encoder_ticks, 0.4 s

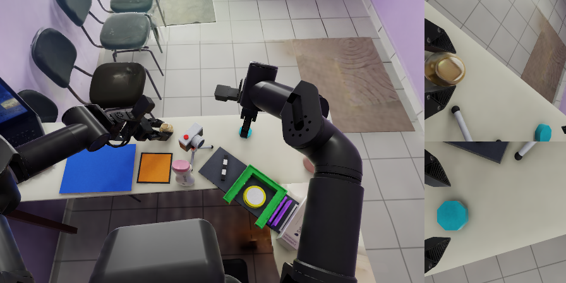R joints 73 -163 -40 -62 -67 37 47, 569 -222 53, 0 0 -100, 95 -31 0, 71. L joints -84 40 -106 -79 72 23 -16, 583 92 30, 34 -55 -76, -85 -53 0, 46. Camera 81 -72 919, 45 -2 -89, -4 -100 0
2875,198,1594,1341,1283,2464,2586,71,1088,2502,839,1146,2864,2310,1866,46

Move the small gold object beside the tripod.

2875,198,1594,1341,1283,2464,2586,72,1098,2496,836,1157,2860,2301,1864,1
